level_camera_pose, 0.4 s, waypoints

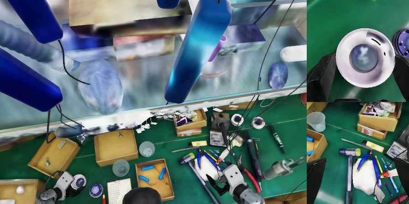R 220 832 172, -43 54 72, 86 -1 52, 82. L -364 1023 159, 46 74 50, 77 -5 -64, 64. Camera 1053, -2 87 49, 100 2 0
R555708293457554572586499552082 L409756290546574550577495436064

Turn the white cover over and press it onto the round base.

R536708298432525569568487572082 L431726297580547538558455432052
